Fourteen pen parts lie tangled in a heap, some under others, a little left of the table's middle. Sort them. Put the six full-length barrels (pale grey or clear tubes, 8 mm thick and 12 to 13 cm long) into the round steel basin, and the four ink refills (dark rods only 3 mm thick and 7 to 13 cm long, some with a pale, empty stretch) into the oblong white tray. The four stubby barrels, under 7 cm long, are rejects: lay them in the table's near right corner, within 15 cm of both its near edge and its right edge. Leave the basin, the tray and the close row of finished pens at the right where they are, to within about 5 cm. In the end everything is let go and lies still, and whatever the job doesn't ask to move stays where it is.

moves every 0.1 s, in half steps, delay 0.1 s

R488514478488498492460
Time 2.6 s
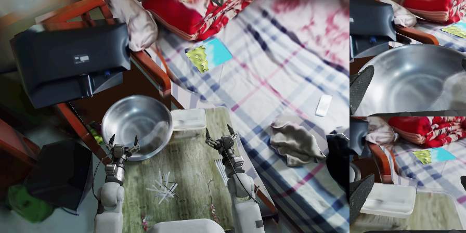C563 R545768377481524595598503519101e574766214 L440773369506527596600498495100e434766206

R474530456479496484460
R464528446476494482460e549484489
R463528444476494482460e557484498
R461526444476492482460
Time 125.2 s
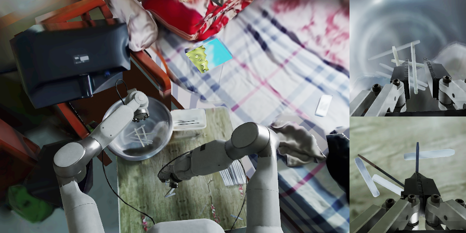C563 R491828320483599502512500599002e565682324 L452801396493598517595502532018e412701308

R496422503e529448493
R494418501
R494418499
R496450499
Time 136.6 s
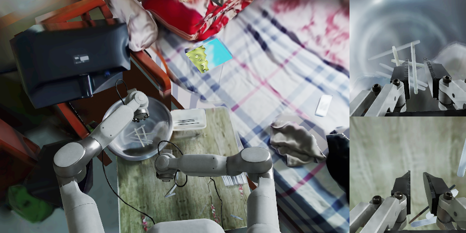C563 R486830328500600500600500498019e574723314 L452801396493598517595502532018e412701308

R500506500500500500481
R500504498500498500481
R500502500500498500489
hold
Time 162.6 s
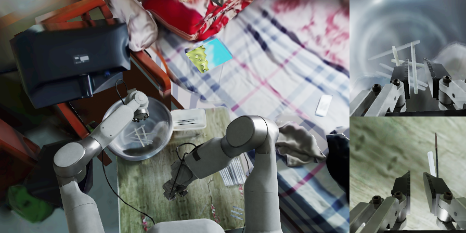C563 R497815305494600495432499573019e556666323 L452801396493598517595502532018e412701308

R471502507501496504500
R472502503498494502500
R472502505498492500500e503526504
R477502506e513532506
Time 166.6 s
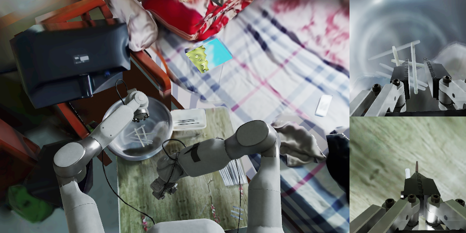C563 R487810305493600494427499568002e566681324 L452801396493598517595502532018e412701308

hold
R509496527500506500499
R514494554502512502499
R518492578506516501499
R516494576506516501499
R516494576507516503499
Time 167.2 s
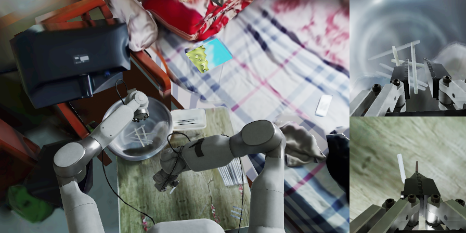C563 R490809318492600498434496575002e571680324 L452801396493598517595502532018e412701308

R518494576507516503499
R516494576505516503499
R515494579505516503499
R517496580507516503499
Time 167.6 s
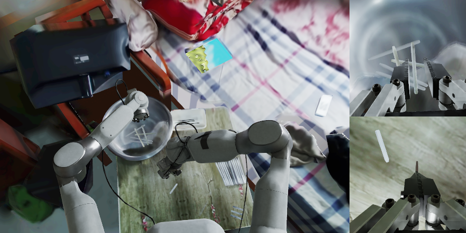C563 R493808333490599502443492581002e575680323 L452801396493598517595502532018e412701308

R516498576507516503499
R516498576505516503499
R518500576505516503499
R520502576505516503499
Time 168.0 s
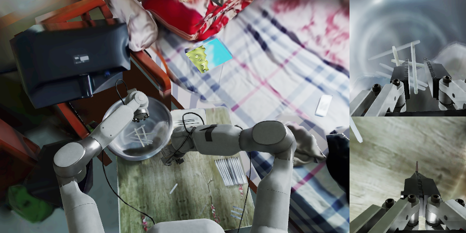C563 R496808346488599506450489586002e577681322 L452801396493598517595502532018e412701308

R518504574505516505499
R518504574505516505499
R518504576505516503499
R518502576505516503499
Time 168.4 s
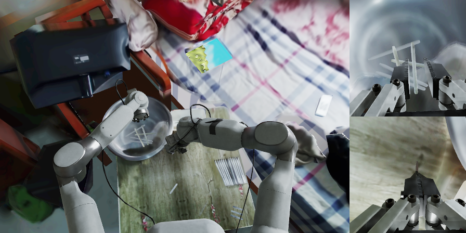C563 R499809360486599510460485591002e579683322 L452801396493598517595502532018e412701308

R518502574505516505499
R518504574505516505499
R520506576505516505499
R518508576503514506499
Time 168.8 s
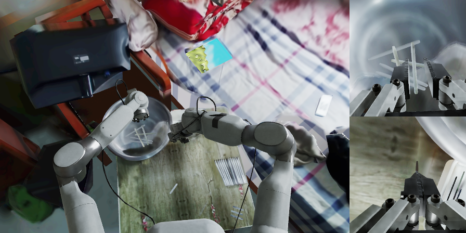C563 R503809377484598515472481594002e578686322 L452801396493598517595502532018e412701308

R516510574503514506499
R518512574505516503499
R520516574505516503499
R517524570503516506499
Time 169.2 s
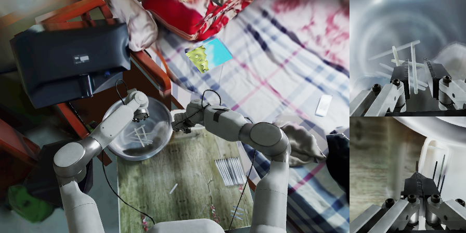C563 R506812391482597519482477596002e574692322 L452801396493598517595502532018e412701308

R519530568503516506499
R517542560505516505499
R516552552505516505499e477566494
R512560534503514504499e476568490
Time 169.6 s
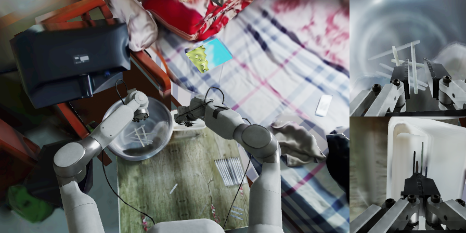C563 R508820402481595524493474596002e570701322 L452801396493598517595502532018e412701308

R506560519501510504499
R502540510
R505520507
R503506506500502500518
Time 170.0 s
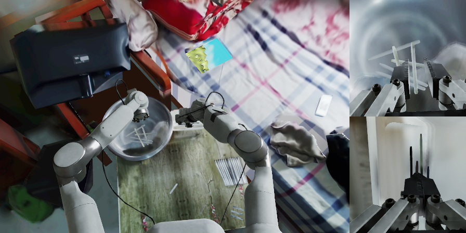C563 R509827404481595525496474597002e567708321 L452801396493598517595502532018e412701308

R500502502500502502518
R500500500500500502514
R500500500500500500505
hold
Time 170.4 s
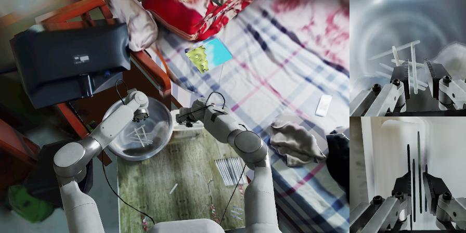C563 R509827404480595525497474597018e566708321 L452801396493598517595502532018e412701308

hold
hold
R502468498
R501434494
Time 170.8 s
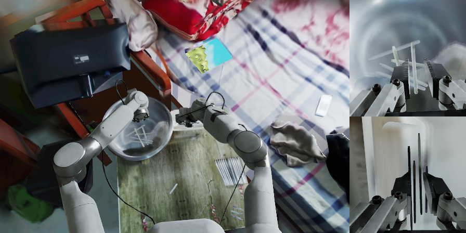C563 R510824403481595525497474597019e570704321 L452801396493598517595502532018e412701308

R488402478
R476394458
R475434466e544466494
R481476485e517498495
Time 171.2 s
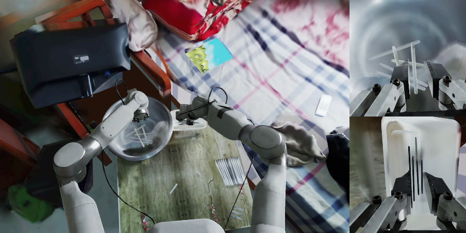C563 R508809399481595525497474596019e577697321 L452801396493598517595502532018e412701308

R493500493
R499502496
hold
hold
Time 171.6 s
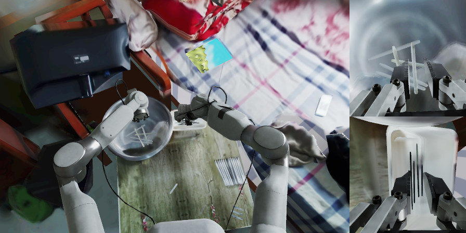C563 R507809398480595525497474597019e579696321 L452801396493598517595502532018e412701308

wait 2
R495502472499492496500
R492504445499484492500
R487506427498480490500
R487506427498478490500
R487504427497478492500
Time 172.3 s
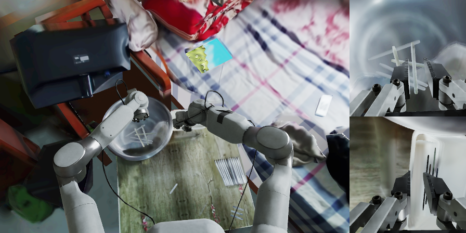C563 R505810386484596522483476595019e581694320 L452801396493598517595502532018e412701308

R491504428497480492500
R491506428497480492500
R488506425496478491500
R490506427496480491500
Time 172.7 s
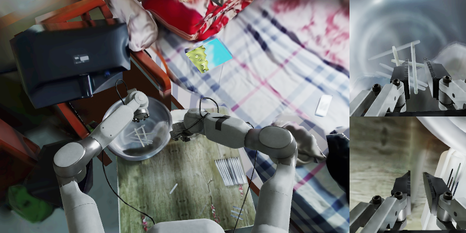C563 R504811370487598517467480592019e583690320 L452801396493598517595502532018e412701308

R489504429497480492500
R489506427497478492500
R489506427497478492500
R488506425495478493500
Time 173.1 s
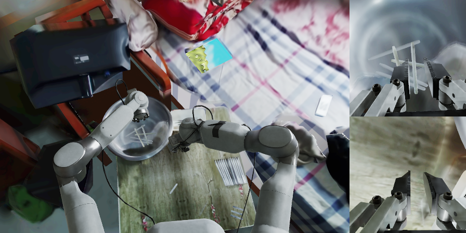C563 R502812357489599513455483588019e582688321 L452801396493598517595502532018e412701308

R489504427495480493500
R489504429497480492500
R490506427497478492500
R490506427495478493500
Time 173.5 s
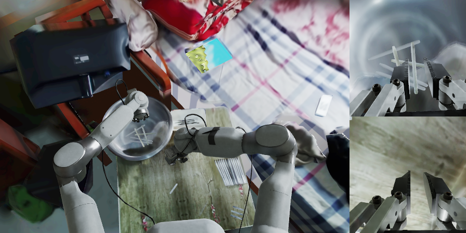C563 R500814341493599508440489579019e579686322 L452801396493598517595502532018e412701308

R491506428495478493500
R491504430495478495500
R493506428495480495500
R496504454495488497500e481490506
